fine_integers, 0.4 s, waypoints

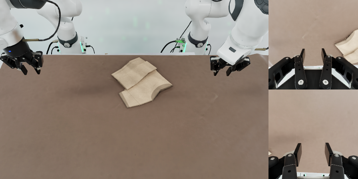R 514 -403 282, -6 2 -100, 2 -100 -2, 46. L 515 332 268, -18 6 -98, -9 -99 -4, 46. Camera 1050 -41 877, -60 3 -80, 3 100 2
51406,-40257,28240,-31170,-379,863,4641,51526,33195,26776,-30753,1381,2785,4643

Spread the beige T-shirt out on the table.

47842,-43093,23263,-31155,-607,1014,4602,50378,28188,23169,-30616,4560,2182,4591
